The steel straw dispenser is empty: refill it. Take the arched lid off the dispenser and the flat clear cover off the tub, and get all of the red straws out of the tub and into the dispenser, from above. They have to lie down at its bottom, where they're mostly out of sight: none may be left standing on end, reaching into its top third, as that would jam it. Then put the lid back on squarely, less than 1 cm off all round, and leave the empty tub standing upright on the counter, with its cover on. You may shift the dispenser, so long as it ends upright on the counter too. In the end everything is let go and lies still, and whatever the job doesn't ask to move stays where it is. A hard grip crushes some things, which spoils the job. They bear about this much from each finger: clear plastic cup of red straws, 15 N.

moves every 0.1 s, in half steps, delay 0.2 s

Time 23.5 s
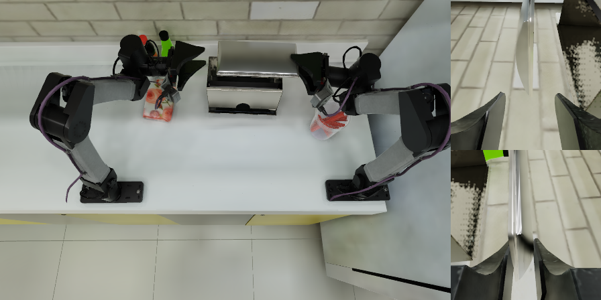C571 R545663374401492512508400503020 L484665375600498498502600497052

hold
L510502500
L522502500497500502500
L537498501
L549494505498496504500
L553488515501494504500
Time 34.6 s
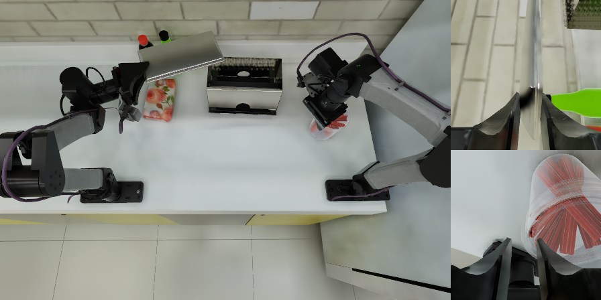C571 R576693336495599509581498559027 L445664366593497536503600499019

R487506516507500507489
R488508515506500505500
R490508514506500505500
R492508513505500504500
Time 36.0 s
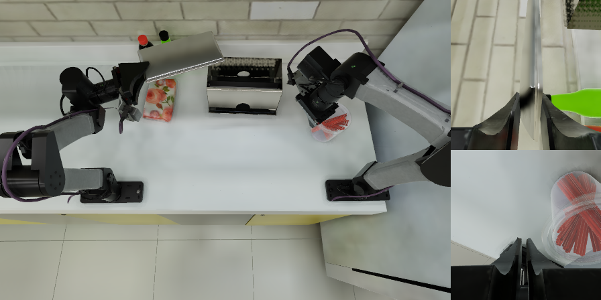C571 R560687330490599511579501562005 L445664366593497536503600499019

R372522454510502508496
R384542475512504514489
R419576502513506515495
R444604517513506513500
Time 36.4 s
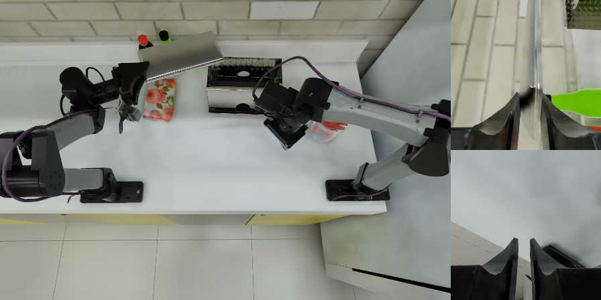C571 R541693316491599508574501568004 L445664366593497536503600499019

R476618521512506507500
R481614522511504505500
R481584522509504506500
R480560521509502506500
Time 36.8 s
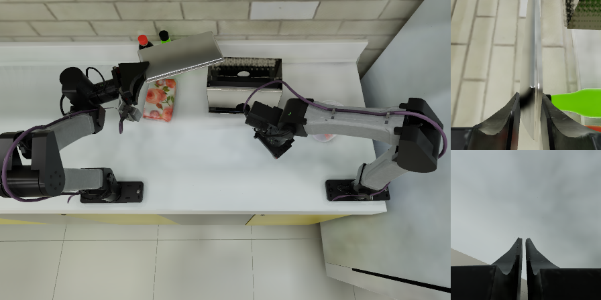C571 R540712315493599508575500566004 L445664366593497536503600499019

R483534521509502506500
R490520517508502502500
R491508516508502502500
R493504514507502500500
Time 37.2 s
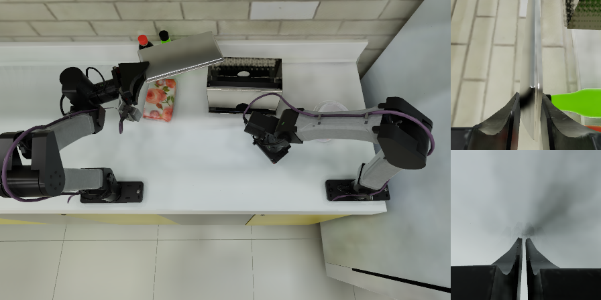C571 R540720316492599508575501566004 L445664366593497536503600499019

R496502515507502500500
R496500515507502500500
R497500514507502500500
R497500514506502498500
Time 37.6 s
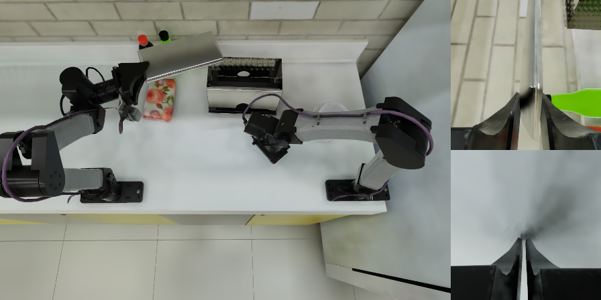C571 R540721316491599509575501566004 L445664366593497536503600499019

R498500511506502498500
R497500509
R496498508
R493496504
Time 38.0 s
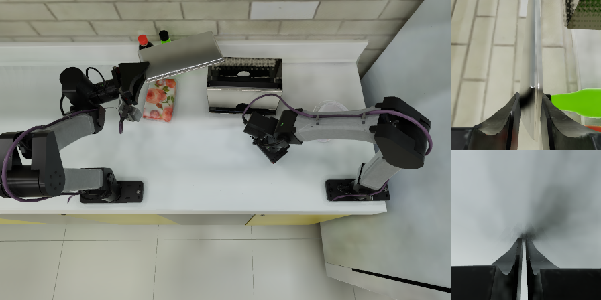C571 R540721317493599511576498565004 L445664366593497536503600499019

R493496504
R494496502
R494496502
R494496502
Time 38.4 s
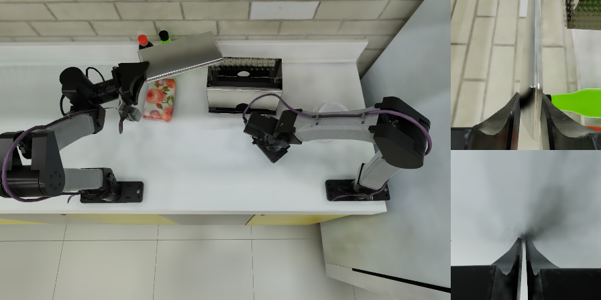C571 R540721317493599512576498565004 L445664366593497536503600499019

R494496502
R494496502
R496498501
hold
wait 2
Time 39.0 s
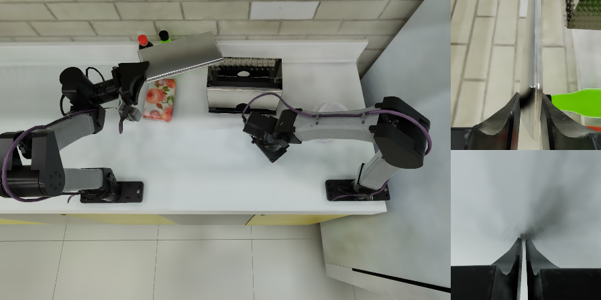C571 R539721318492599512576498565004 L445664366593497536503600499019

R521480498497500495522
R538460496495500489522
R549410498494500487513
R564366498491498487500
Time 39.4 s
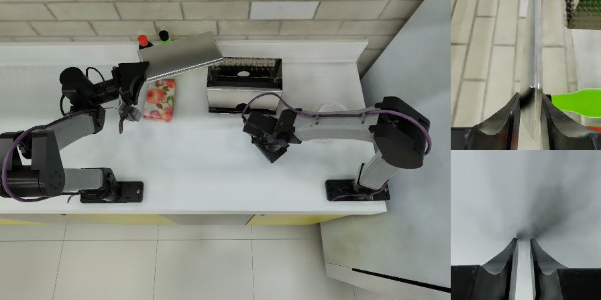C571 R539720318493599512576498565025 L445664366593497536503600499019

R563330503494496492500
R567320503494492495500
R589354510494490495500
R613390520493488493500
